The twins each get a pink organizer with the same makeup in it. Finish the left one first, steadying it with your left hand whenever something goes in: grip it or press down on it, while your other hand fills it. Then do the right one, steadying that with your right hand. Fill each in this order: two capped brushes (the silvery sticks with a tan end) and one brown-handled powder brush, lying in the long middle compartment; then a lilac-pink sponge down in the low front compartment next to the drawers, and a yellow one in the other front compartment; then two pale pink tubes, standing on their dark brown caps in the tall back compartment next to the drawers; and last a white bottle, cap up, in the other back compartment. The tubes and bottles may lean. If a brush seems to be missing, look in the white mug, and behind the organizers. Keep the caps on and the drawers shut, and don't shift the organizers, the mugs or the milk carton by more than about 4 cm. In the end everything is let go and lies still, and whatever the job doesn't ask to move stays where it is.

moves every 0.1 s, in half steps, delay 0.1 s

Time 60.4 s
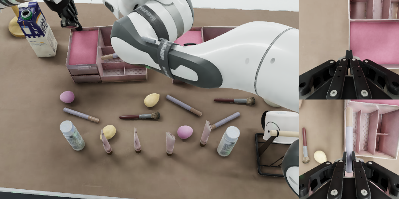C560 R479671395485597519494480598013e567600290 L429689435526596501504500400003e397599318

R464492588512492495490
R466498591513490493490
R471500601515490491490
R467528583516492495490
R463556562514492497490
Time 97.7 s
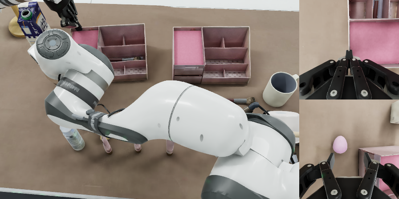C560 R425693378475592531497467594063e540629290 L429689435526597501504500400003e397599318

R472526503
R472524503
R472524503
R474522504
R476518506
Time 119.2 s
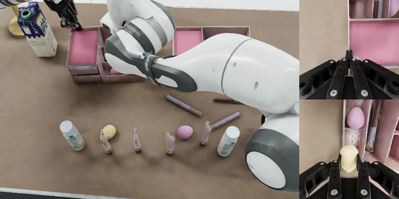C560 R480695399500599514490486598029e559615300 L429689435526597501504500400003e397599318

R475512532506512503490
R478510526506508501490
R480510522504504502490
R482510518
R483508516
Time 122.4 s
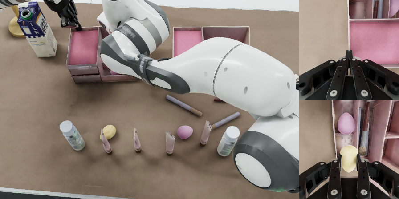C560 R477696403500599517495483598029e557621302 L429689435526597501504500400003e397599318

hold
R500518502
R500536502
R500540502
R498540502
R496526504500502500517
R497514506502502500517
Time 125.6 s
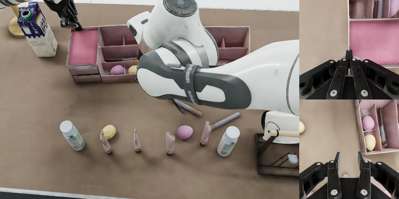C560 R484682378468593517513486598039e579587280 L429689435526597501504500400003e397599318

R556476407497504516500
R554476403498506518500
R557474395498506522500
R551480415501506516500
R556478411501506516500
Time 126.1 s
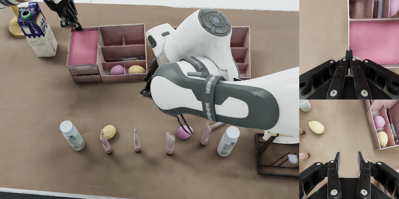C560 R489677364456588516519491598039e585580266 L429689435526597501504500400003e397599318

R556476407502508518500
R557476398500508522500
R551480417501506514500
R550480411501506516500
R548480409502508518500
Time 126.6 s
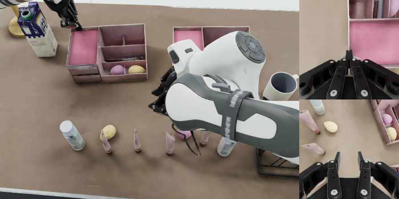C560 R495674351447583517524495597039e590576251 L429689435526597501504500400003e397599318

R548482409502506520500
R547484417504506518500
R544490426503506516500
R538494436503506516500
R533500445501504514500
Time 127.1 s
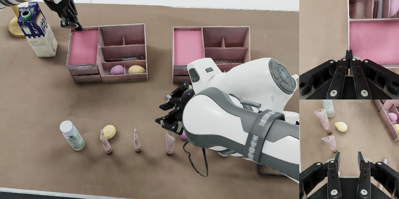C560 R500673339439577520528498596039e595575238 L429689435526597501504500400003e397599318

R530502453501504512500
R524500460501502510500
R521498464503502510500
R519496464503502510500
R521494464503502512500
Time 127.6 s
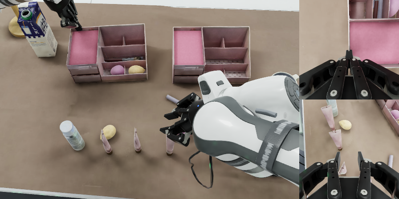C560 R502675334436574520530500595039e598575234 L429689435526597501504500400003e397599318

R521494464503502510500
R519492470503502508500
R516490476503500508500
R514488479503500508500
R512488481503500506500
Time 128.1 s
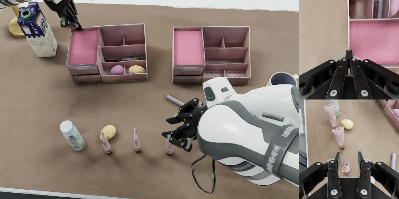C560 R504676331435573521531501595039e600576232 L429689435526597501504500400003e397599318

R512488481503500506500
R510488481503500506500
R511488483
R509490487
R505494491
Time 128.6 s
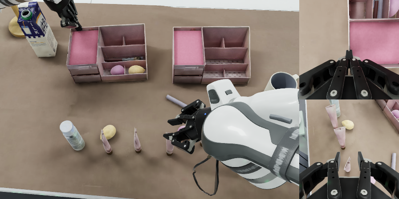C560 R505675330433571522531500595039e601576230 L429689435526597501504500400003e397599318

R502498496
hold
R496504502
R494504503
R494504503
R494502505
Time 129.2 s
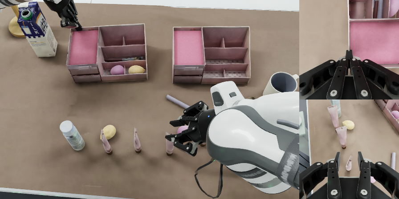C560 R506674328433571522531500595039e603576228 L429689435526597501504500400003e397599318

R496502504
R497502506
R497502506
R497502506
R497524506
R497546506
R497564506
R497572506
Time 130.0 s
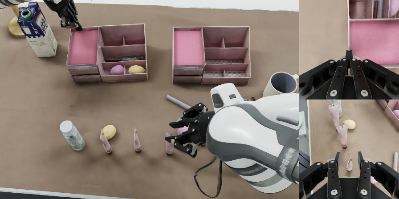C560 R506677328432570521530501595039e602576230 L429689435526597501504500400003e397599318

R497560508
R495544509
R495522510
R495508510
R497500508
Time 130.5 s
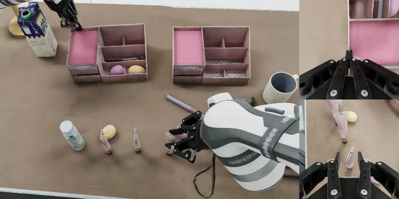C560 R506686328432571520530502595039e598575237 L429689435526597501504500400003e397599318

R497498506
R499498506504502498461
R499498506504502498461
R498498504502502498463
R498500502502502498478
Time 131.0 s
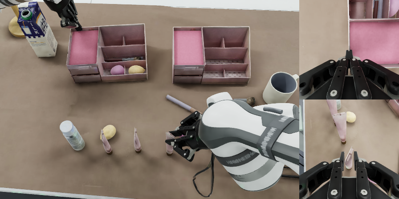C560 R505686329432571521530500595015e598575237 L429689435526597501504500400003e397599318

R500502502500502500493
hold
hold
hold
hold
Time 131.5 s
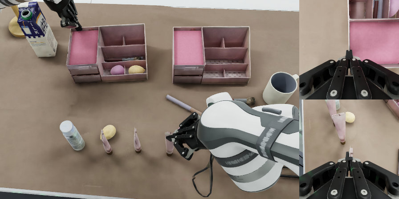C560 R505686329433571522531500595003e597575238 L429689435526597501504500400003e397599318

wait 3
R496484504
R495466510500502500498
R481456534500508500498
R471452555498512498498
R468456565500514498498
R463466576498516498498
R461476584498518498498
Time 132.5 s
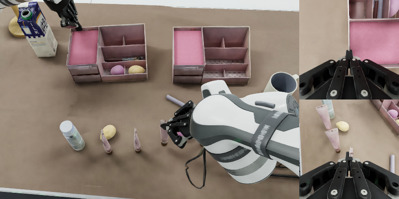C560 R501679336433570526536500593002e596575240 L429689435526597501504500400003e397599318

R458480590498518498498
R466486571498514498498
R462484572498514498498
R460482574498514498498
R455474582498516498498
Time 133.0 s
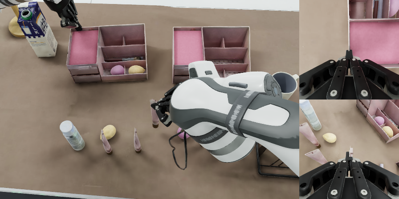C560 R495676350436570532544500590002e590576249 L429689435526597501504500400003e397599318

R464478566500514498498
R462480570500514500498
R460480572500516500498
R455476582500516500498
R462480566500514500498
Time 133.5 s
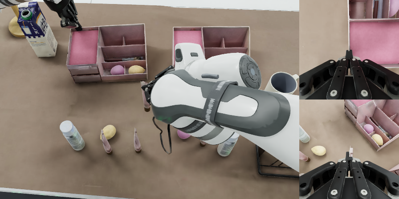C560 R488673363440571537552499585002e585578258 L429689435526597501504500400003e397599318

R462480570498514502498
R463478576498516502498
R458474586500516500498
R464478567500514502498
R458480566500514502498
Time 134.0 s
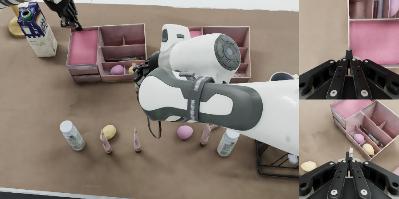C560 R482670376444571542560500580002e580581267 L429689435526597501504500400003e397599318

R454480570500514502498
R449474581500516500498
R458478564500512500498
R456482566500514500498
R456482570500514500498
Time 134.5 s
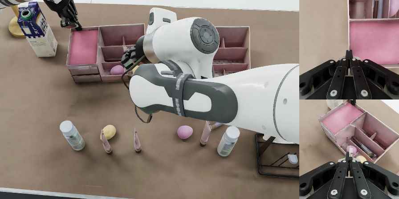C560 R475667389447571547566500575002e573586274 L429689435526597501504500400003e397599318

R453478581498516500498
R462480566498512500498
R460482572498514500498
R459482576498516498498
R455482584498518498498
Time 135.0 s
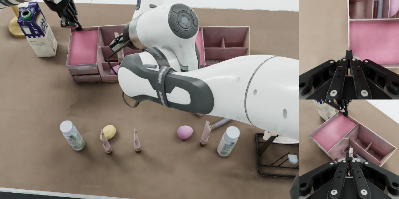C560 R468665401451570551572500570002e565593280 L429689435526597501504500400003e397599318

R462484570500514498498
R461486576500514500498
R461488580500516498498
R463486584500518498498
R465486577502516498498
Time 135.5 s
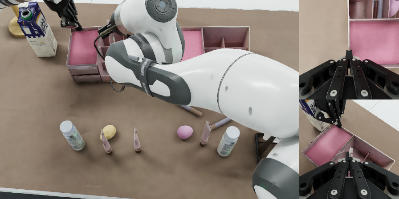C560 R461664413455571554577501564002e557603286 L429689435526597501504500400003e397599318

R470492567502516498498
R475498558502514498498
R482500550502514498498
R488498545502512500498
R493496539502512500498
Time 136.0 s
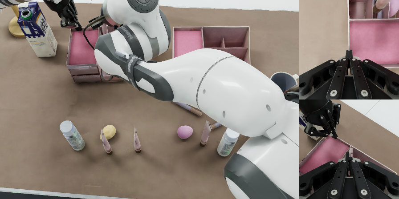C560 R455665423458571556581501559002e551615292 L429689435526597501504500400003e397599318

R499494534502510498498
R503492532500510498498
R505490532500510498498
R505490534500512498498
R509490531502510498498
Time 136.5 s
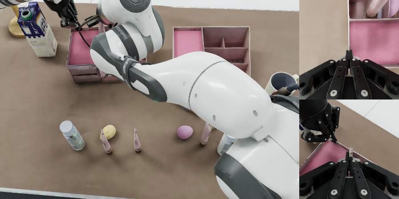C560 R452667426459571557582501558002e549622295 L429689435526597501504500400003e397599318

R512490527502510500498
R514490523502508500498
R518488518500508500498
R518484516500508498498
R518484516500508498498
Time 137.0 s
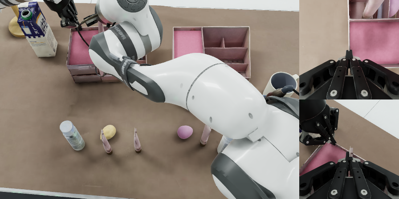C560 R451667428460571558582500557002e548625297 L429689435526597501504500400003e397599318

R515488513500506500498
R509494507
R504500502
hold
R498502496
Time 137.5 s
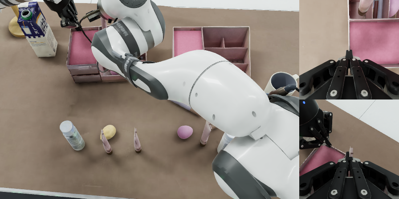C560 R453665430462571560584500554002e549625298 L429689435526597501504500400003e397599318

R498502496
hold
hold
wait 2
R500526502
R498550504
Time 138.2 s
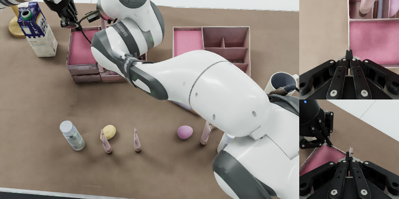C560 R453666429462571559584500554002e549626298 L429689435526597501504500400003e397599318

R498578504
R498594504
R498578502
R500564500
R502548498
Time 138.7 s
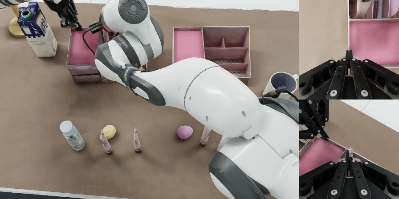C560 R453680430462571559584500554002e548630299 L429689435526597501504500400003e397599318

R502532498
R502522498
R502512498
R502504498
R504504498
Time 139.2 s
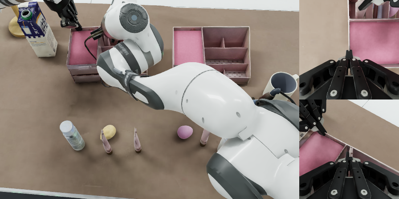C560 R452685430462571559584500555002e547632299 L429689435526597501504500400003e397599318

R504504498
R504504498500502500524
R504504498500502500524
R504504498500500500522
R502502498500500500510
